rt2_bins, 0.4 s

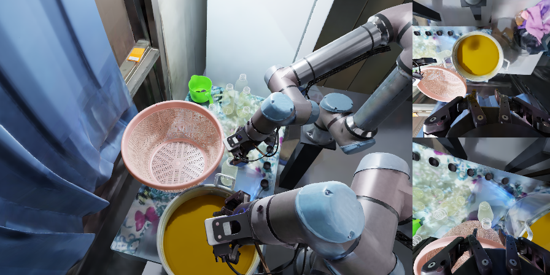R 374 39 217, 34 7 -94, -21 98 0, 56. L 372 358 443, 51 -2 -86, 3 100 0, 52. Camera 356 505 1036, 13 -53 -84, -97 -24 0

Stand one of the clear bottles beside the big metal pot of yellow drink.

0 129 127 99 128 128 128 91 128 128 128 128 128 128 104
